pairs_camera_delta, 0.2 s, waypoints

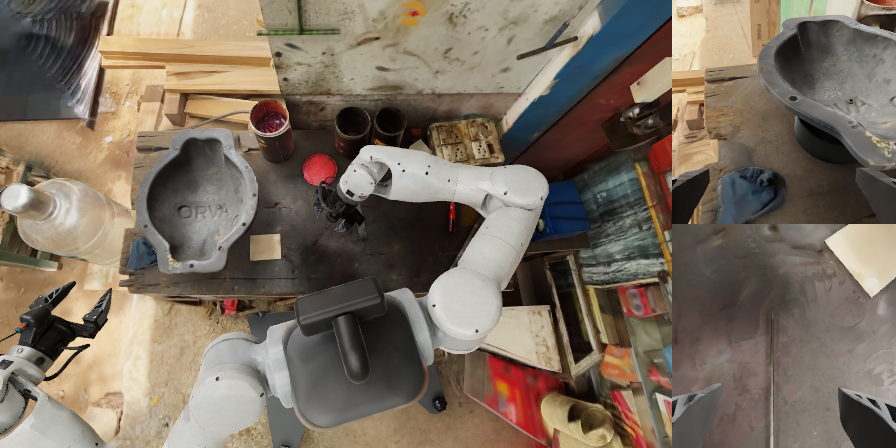R -18 -11 1038, -37 47 80, -80 -60 -2, 59. L -537 147 806, 18 -64 75, 98 20 -6, 80. Camera 1095, 0 -26 -97

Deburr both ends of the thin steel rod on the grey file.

done
